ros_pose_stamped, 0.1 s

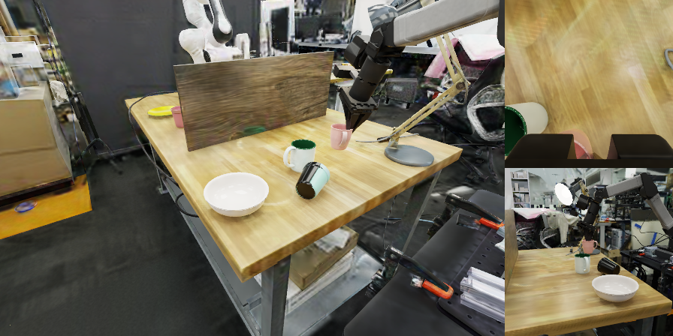R 475 -113 121, 39 -8 -92, -42 -90 -10, 5. Camera 94 503 387, 71 -50 -50, -58 -81 -2
pose: {position: {x: 0.4754, y: -0.1131, z: 0.1211}, orientation: {x: -0.954, y: 0.221, z: -0.202, w: 0.006}}
gripper: {position: 0.0050}

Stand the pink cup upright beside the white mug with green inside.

pose: {position: {x: 0.4968, y: -0.1264, z: 0.1176}, orientation: {x: -0.877, y: 0.432, z: -0.201, w: -0.052}}
gripper: {position: 0.0000}
